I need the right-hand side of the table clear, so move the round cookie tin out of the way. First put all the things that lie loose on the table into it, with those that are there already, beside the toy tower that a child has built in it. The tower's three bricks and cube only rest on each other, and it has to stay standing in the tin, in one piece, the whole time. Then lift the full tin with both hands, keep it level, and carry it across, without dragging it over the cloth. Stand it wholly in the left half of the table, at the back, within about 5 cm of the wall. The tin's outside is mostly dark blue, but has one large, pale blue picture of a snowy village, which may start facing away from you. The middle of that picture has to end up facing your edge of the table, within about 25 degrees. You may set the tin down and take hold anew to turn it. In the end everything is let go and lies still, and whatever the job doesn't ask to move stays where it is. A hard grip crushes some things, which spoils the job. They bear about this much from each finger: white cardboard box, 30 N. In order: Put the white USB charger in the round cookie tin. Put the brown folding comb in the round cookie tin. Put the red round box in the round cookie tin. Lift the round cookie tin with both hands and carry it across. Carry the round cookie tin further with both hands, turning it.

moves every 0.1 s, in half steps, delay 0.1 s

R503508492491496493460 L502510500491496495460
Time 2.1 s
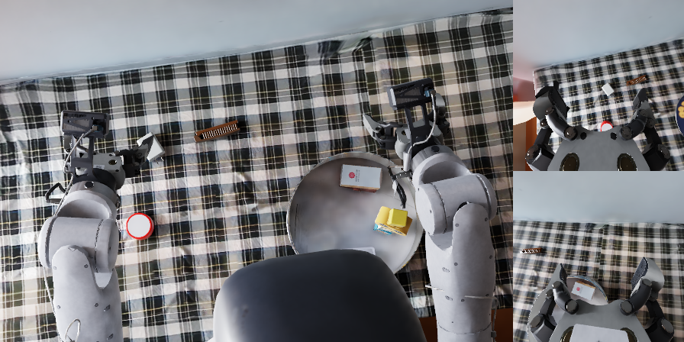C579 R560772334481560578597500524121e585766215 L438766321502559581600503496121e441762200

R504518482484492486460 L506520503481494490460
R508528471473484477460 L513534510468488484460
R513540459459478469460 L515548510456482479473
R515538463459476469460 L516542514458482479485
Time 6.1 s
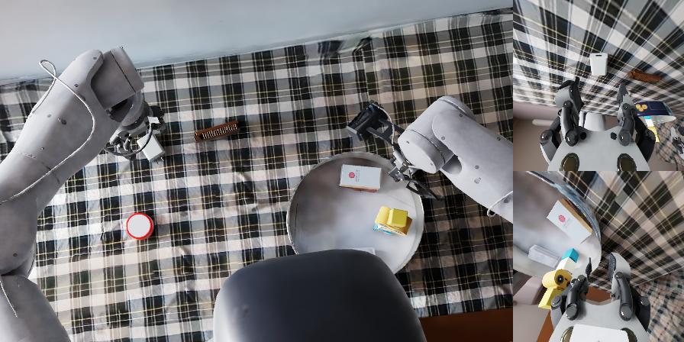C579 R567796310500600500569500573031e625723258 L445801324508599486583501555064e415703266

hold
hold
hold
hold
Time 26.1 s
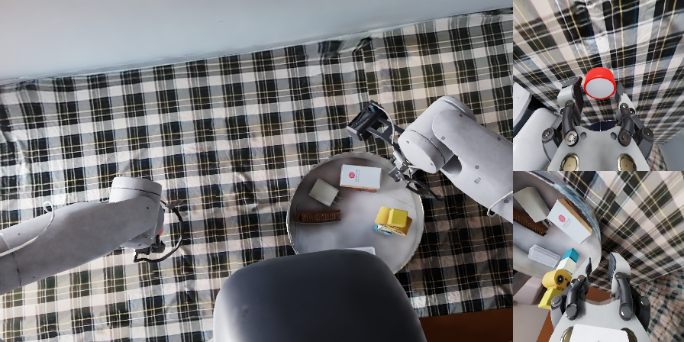C579 R567796310500600500569500573031e625723258 L454804283497600500515500599056e397701251

L630470490500530498490
L630474490500530498490
L630476490500530500490
L628476491502528500490
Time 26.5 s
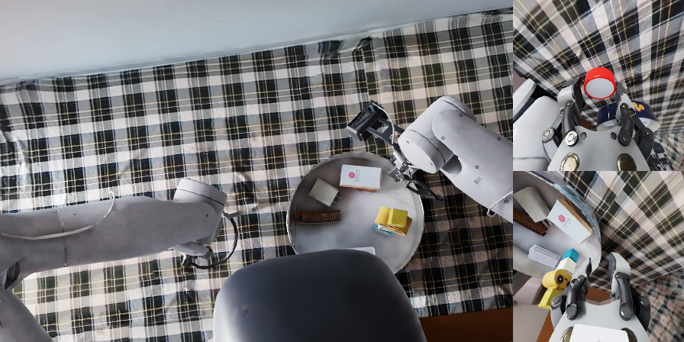C579 R567796310500600500569500573031e625723258 L480800280497600500535501594056e412703264

L630476492502528498490
L630476490500528498490
L628476489500530500490e622484541
L628478491502530500490e625478531
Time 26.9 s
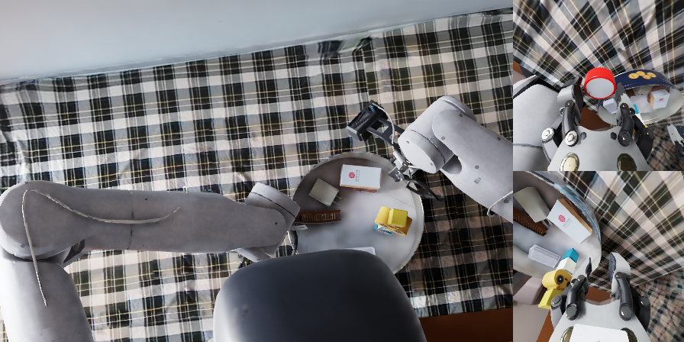C579 R567796310500600500569500573031e625723258 L506795278498600500553501585056e434704273

L626486493504528500490
L628496491502526500490
L595536497500516500490
L564574502500508500490
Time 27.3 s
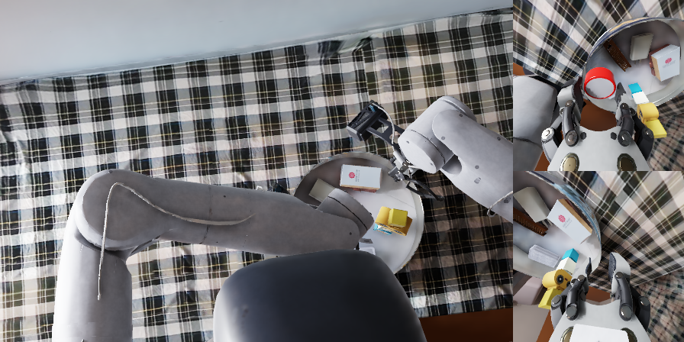C579 R567796310500600500569500573031e625723258 L531796277498600502567499575056e455705276

L524584501
L507570495
L498554498
L498540496
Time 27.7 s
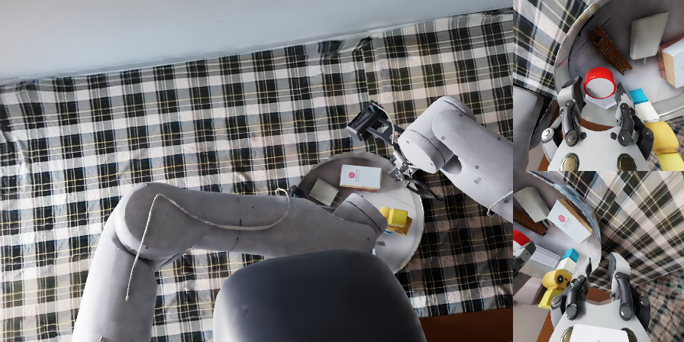C579 R567796310500600500569500573031e625723258 L533811277498600502567500574056e463713273

L500528496
L500522498
L500512498
L500504498
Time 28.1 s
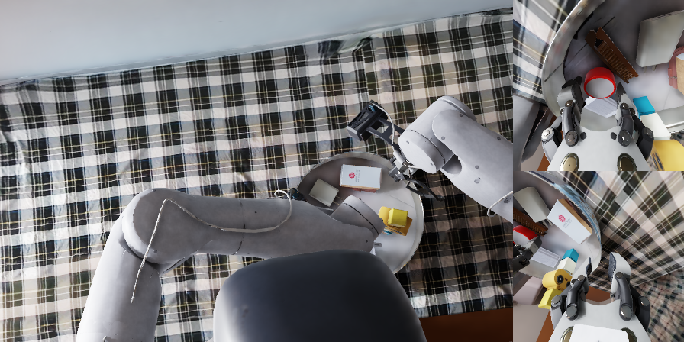C579 R567796310500600500569500573031e625723258 L533814277498600502567500574056e464715272

hold
hold
L500500498500500500514
L500500500500500500508
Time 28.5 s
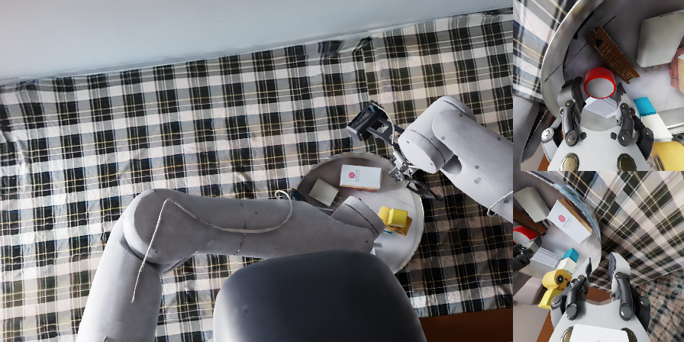C579 R567796310500600500569500573031e625723258 L534814277498600502567500574060e464715272

L500500500500500500506
hold
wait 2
L500482500
L500464500
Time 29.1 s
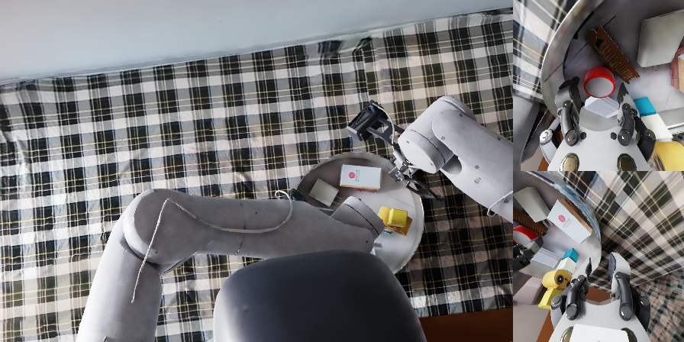C579 R567796310500600500569500573031e625723258 L533814276497600502567501574064e463714272

L498428502
L494404499502500500500
L473420473511502507500
L450448444516502514500
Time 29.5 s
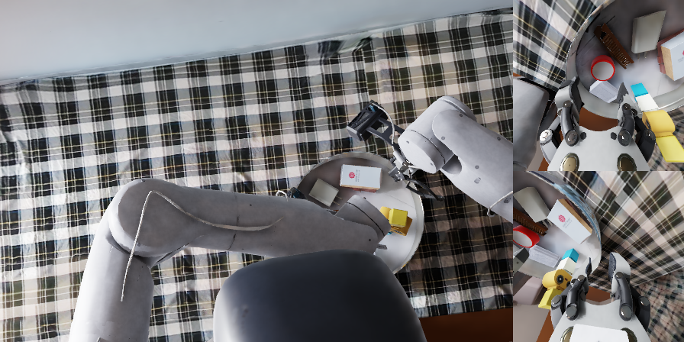C579 R567796310500600500569500573031e625723258 L531799274495600505567499574064e461708275

L453478440510504513500
L465494459509504511500
L480500481505502507500e514478502
L495498491e512478501
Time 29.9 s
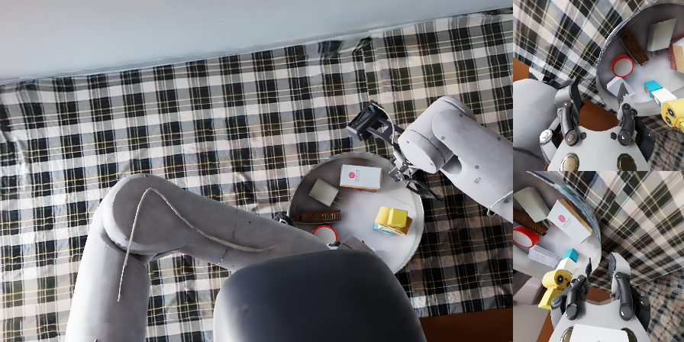C579 R567796310500600500569500573031e625723258 L524796264488599511569501573064e461703276

L497496506
hold
hold
Re507472509
Re510444519
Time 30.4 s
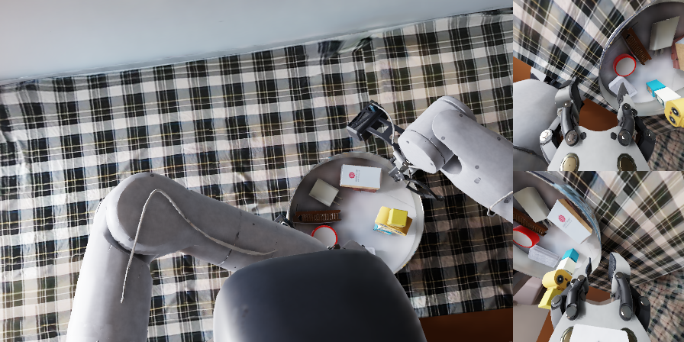C579 R566796310500600499569501573031e625720260 L524796265487598512569500573064e462701276

R507496505e509430525
R505496505e505426527
R503494506e501420526
R503492508e497414528
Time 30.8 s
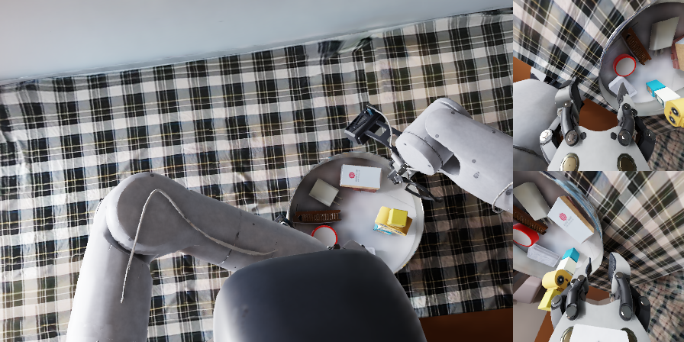C579 R567797309501600498567500574031e625711264 L524796265487598512569500573064e462701276

R503490512504504502500e490406529
R505494507e484394532
R509496505e475382537
R513496506e465368540
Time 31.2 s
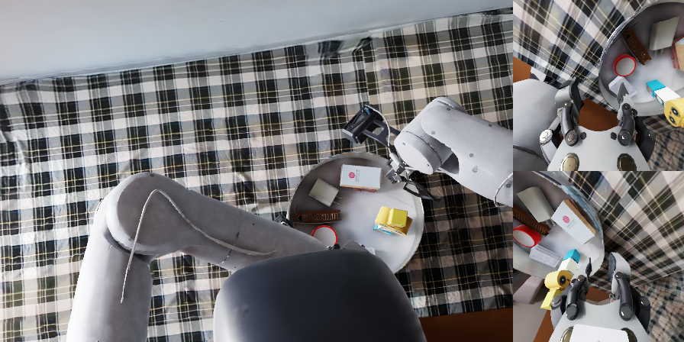C579 R565796309500600499567501575031e624704267 L524796265487598512569500573064e462701276

R519496506502506498500e455354543
R525494509502508498500e444342544
R533494510504510497500e432330546
R541492513504510497500e420322545
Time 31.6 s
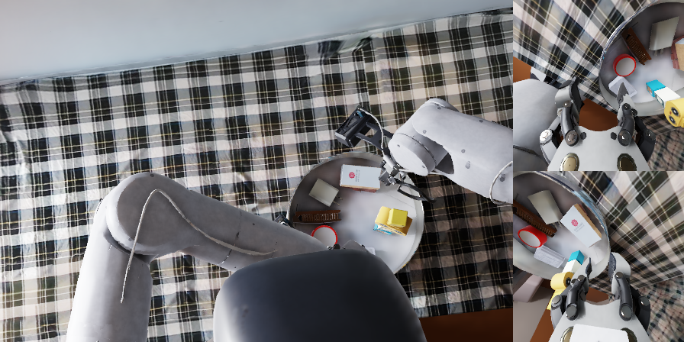C579 R561797308498600498564503576031e621698271 L524796265487598512569500573064e462701276

R548490516505512495500e406314543
R558488521507516493500e394308542
R566486524507518491500e391312537
R575484531509520491500e402326528
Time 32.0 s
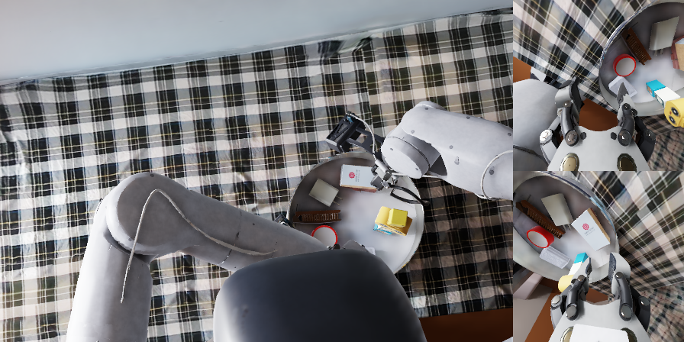C579 R557798306495600495561507579031e616691275 L524796265487598512569500573064e462701276

R582480536509522489500e413340520
R588478541512524487500e426356511
R591476545514524488500e437372504
R591476547514524488500
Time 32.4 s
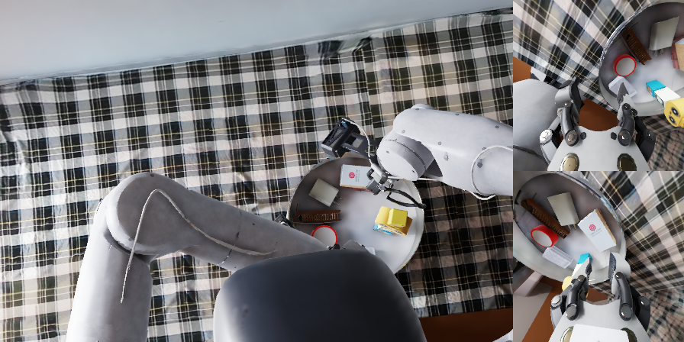C579 R558798305496600495561506579031e610683278 L524796265487598512569500573064e462701276

R587474547513524490500
R566480536511520493500e464420496
R553486525507516495500e458424501
R559482531509516491500
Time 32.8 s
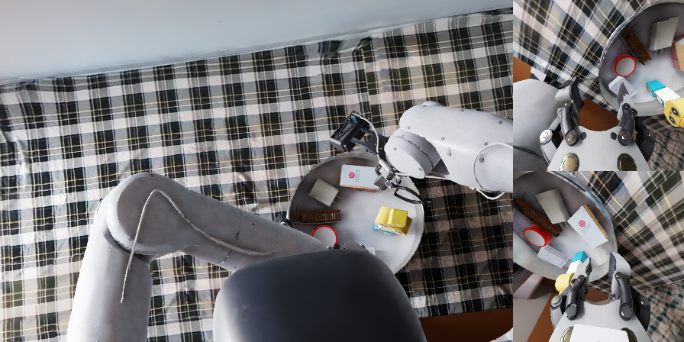C579 R559798306497600495563506578031e608678278 L524796265487598512569500573064e462701276

R562480536511518491500
R560480536511520495500
R560482534511520495500
R551486526507514495500
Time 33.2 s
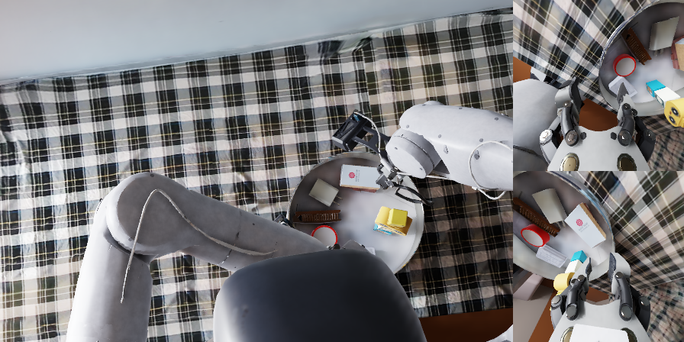C579 R562797308498600498566503575031e605674279 L524796265487598512569500573064e462701276

R540492515505508495500
R529496508502506496500
R518498504
R510500501
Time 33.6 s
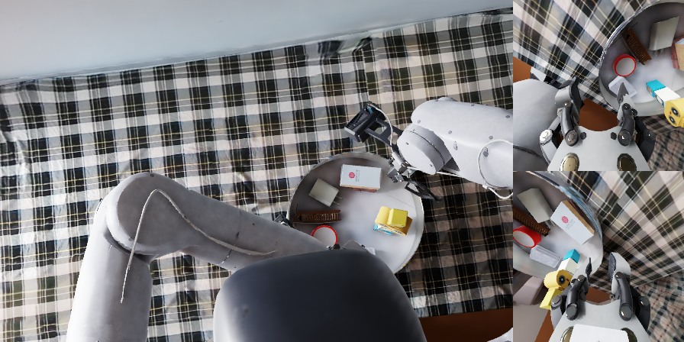C579 R567796310499600500568501573031e605672278 L524796265487598512569500573064e462701276

R506500501
hold
hold
hold
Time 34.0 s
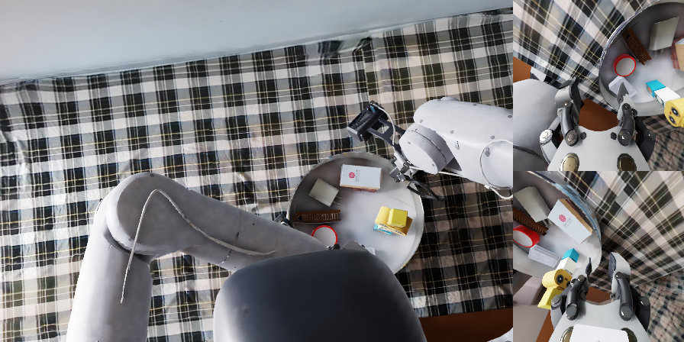C579 R567796310500600500569500573031e605672278 L524796265487598512569500573064e462702276

hold
R502516500 L502516500500500500466
R506532501 L502532498500500500466
R506546497 L500544496500500500478
R504550497 L500548496500500500495
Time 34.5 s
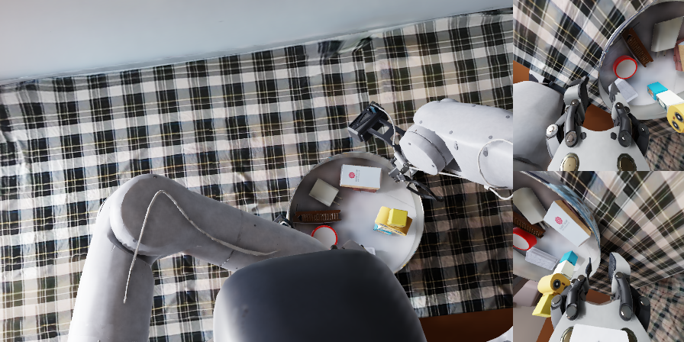C579 R568800311499600500569500572031e605674279 L524801265487598512569500573031e463704275

R502544496 L500540496
R500536498 L500532496
R498526498 L502524498
R498520498 L502522498
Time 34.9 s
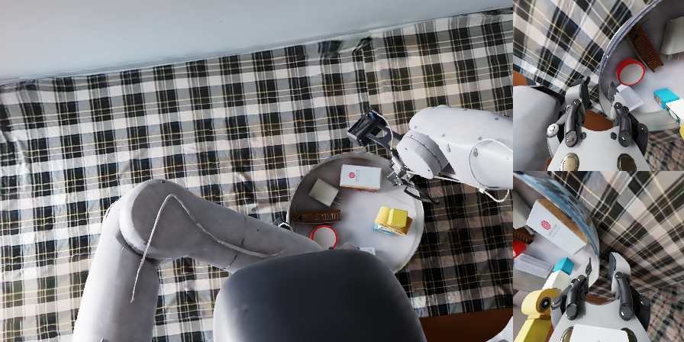C579 R568808310500600500569500572031e603679281 L524807265487598512568500573031e464707274

R498512500 L502512496
R498504502 L500504496
hold
hold
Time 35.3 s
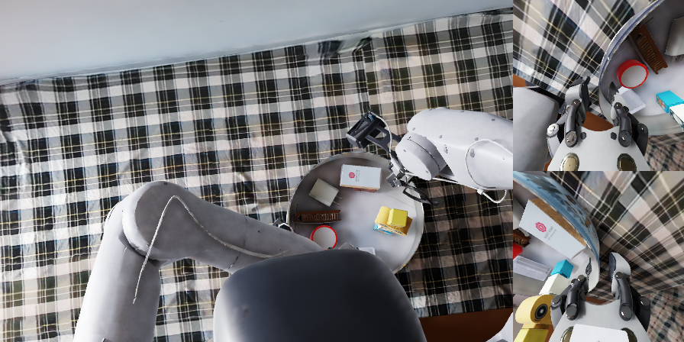C579 R568809310500600500569500572031e603680282 L524809265487598512568500573031e464709274

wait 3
R498502500500500500469 L502502498498500500469
R500500500500500500469 L502502498498500500469
R500500500500500500483 L500500500500500500482
hold
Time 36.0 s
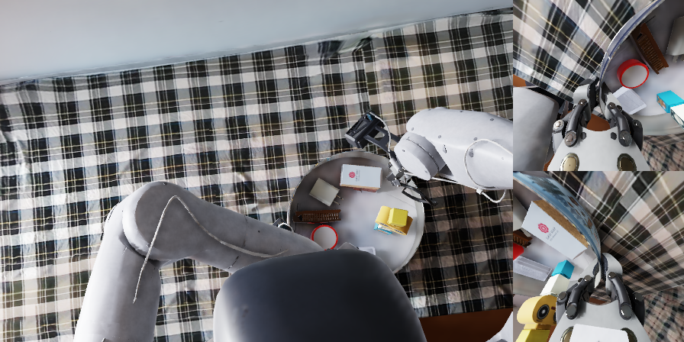C579 R568809310500600500569500573003e602680282 L524809265487598512568500573004e464709274

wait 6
R500496500 L500496500
R500492500 L500492500
R500482502 L500484500
R502476502 L502476502
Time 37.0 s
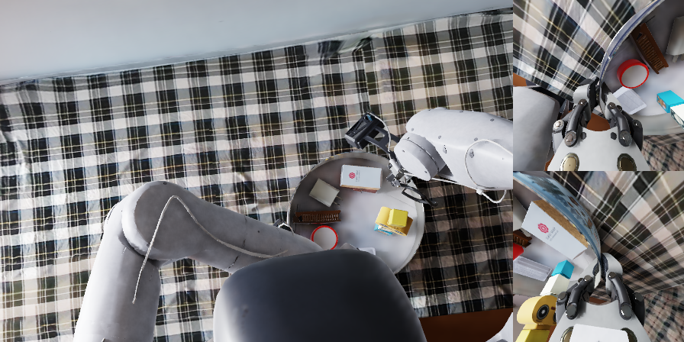C579 R568807310500600500569501573003e603679281 L524807264487598512569500573004e464707274

R502474502 L500474502
R500474502 L498474504
R500478502500504500498 L493480509500504500497
R498484504500508500498 L486486514500508500497
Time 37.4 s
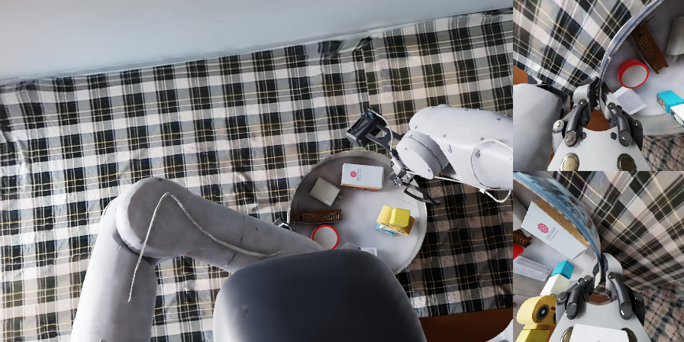C579 R568803310500600499570501572003e604677280 L523803265487598512569500572004e462705275

R496492502500512500498 L475494521500512500497
R492496501502516500498 L467498526500516500497
R488498497502522500498 L455500535500522500497e461468507
R485498494502526500498 L449500542500526500497e453466506
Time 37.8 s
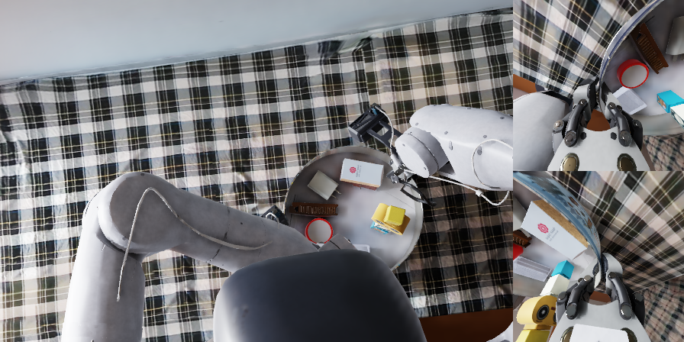C579 R567802309501600499578500563003e605677280 L517802270489599513578500563004e455701276

R478498495502528502498 L442498549502528500497
R477500493500530502498 L441500551502530500497
R475500491500532502498 L443500552500530502497
R473500491502530502498 L443500552500528502497e462456499
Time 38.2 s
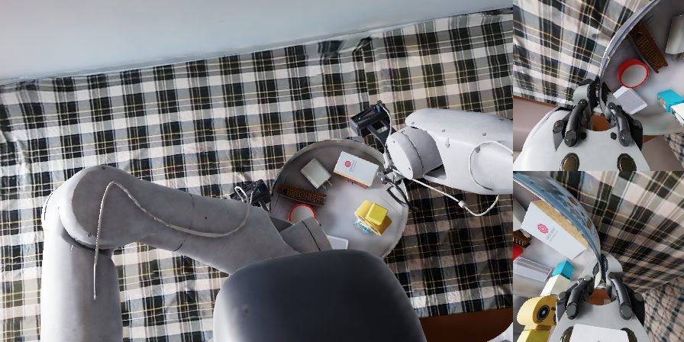C579 R564802307501600499590500543004e606679280 L506802280492598516590500543004e446695277

R471498488502530502498 L445500554500528500497e470446498
R469498488502530502498 L445498558500530502497
R465500488502530502498 L446498560500530502497
R465500486500530502498 L448498560502530500497e495446495
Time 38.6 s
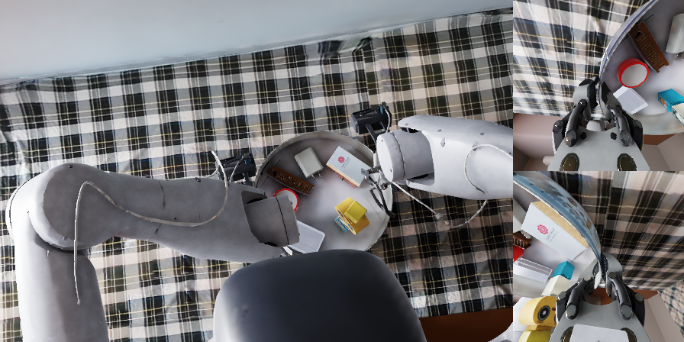C579 R558802304501600500598499521004e607682280 L497802290497599516598500521004e440686276

R461500485500530502498 L450498560502530500497e511438495
R459500487502530502497 L450496564503530504497
R460500485502530502497 L456498563502530502497
R460500483500530502497e483508510 L460498562502530502497
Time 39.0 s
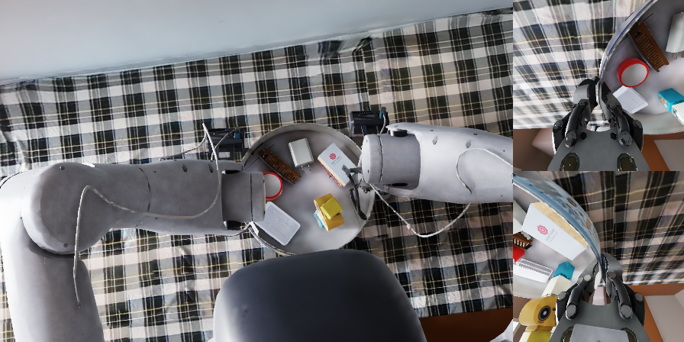C579 R552802301501600500600499498004e606687281 L488802301501599517600499499004e439678275

R459502487500526502497e474500515 L463500556502526502497
R465502490502520500497 L470502551502524502497
R471508492502516502497 L477506542502518502496
R475512491500512502497e472496513 L482508532502514500497
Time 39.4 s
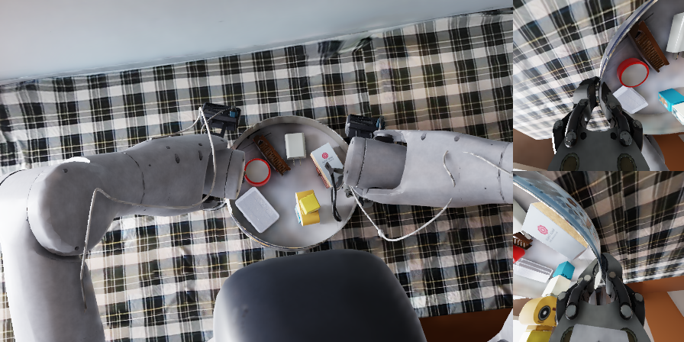C579 R545803299500600500598500482004e603688283 L483803310503599516598500481004e440676275

R483514494500510502498e464482516 L487512523502508500497
R492512501 L492514515502504500497
R498514504 L499516508
R498516502e471488511 L498516504
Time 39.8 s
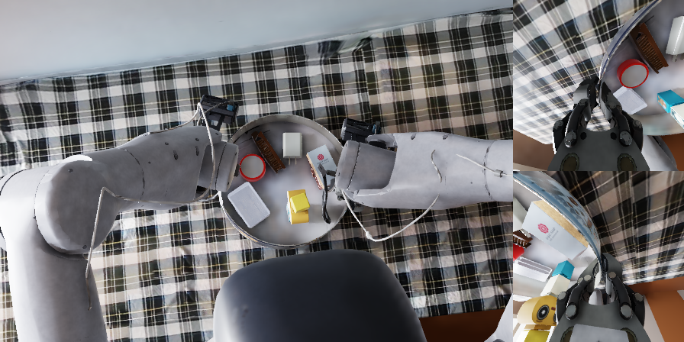C579 R543806298500600500597500477003e598687285 L481805313504598517597500478004e441678275

R500516502e464482512 L500516502
R501512506 L502514504
R501510506 L500510504
R500508502 L500508502
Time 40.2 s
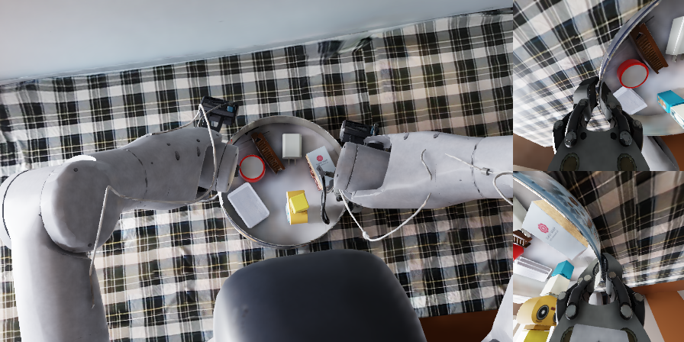C579 R542808297500600500597500477003e594686286 L481808313504598517597500478004e442680276

R500506502e477486505 L500506502
R500504504e473482505 L500504504
R502500504
R502500504
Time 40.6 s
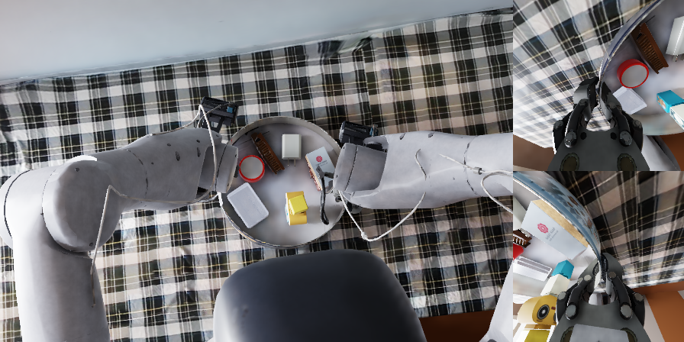C579 R542809297499600499597500477003e592685287 L481809313504598517597500478004e442681276

R502502504
R502502504
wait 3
R502500502500500500528 L500502500500500500527
R502500502500500500528 L500502500500500500527
R500500500500502500520 L500500502500500500520
